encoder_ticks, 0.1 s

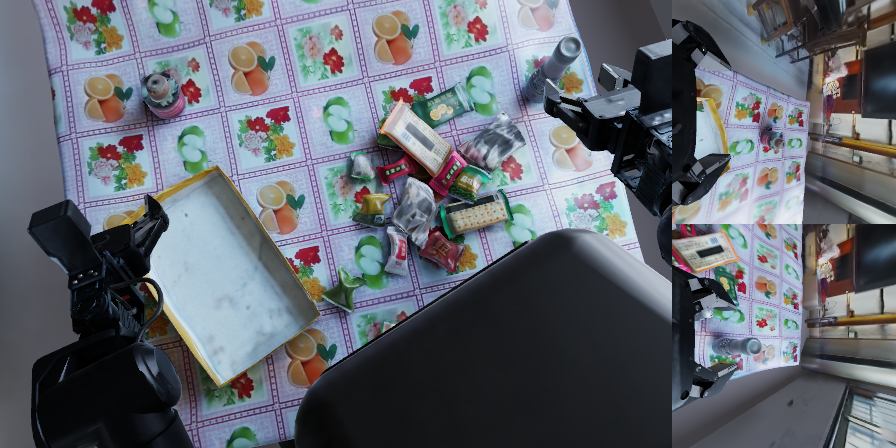R joints 45 -6 -31 -138 -25 39 1, 290 -434 166, 81 -22 -54, -26 -96 0, 77. L joints 11 9 -1 -124 7 55 -6, 466 213 145, 81 -16 -56, -18 -98 2, 107. Camera 159 36 890, 17 -10 -98, -51 -86 0
2564,1985,1694,483,1761,2488,2056,77,2178,2154,2034,642,2130,2670,1980,107

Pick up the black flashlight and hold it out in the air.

2540,1972,1681,490,1722,2506,2000,76,2178,2154,2034,642,2130,2670,1980,107
